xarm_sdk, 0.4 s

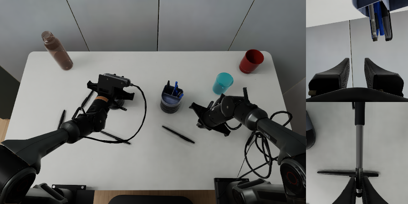R 244 -199 101, 7 23 -97, -60 -76 -22, 7. L 400 106 192, 87 -26 -41, 30 95 5, 23. Camera 11 -8 863, 40 -1 -92, -3 -100 0
right.set_servo_cartesian([244.4, -199.5, 100.9, -167.1, 4.8, -37.2])
right.set_gripper_position(59)
left.set_servo_cartesian([399.9, 106.3, 191.5, 172.6, 65.5, 155.6])
left.set_gripper_position(200)

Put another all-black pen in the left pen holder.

right.set_servo_cartesian([254.2, -180.1, 124.6, -162.8, 12.3, -46.8])
right.set_gripper_position(0)
left.set_servo_cartesian([367.8, 83.9, 179.5, 162.6, 52.2, 130.7])
left.set_gripper_position(243)
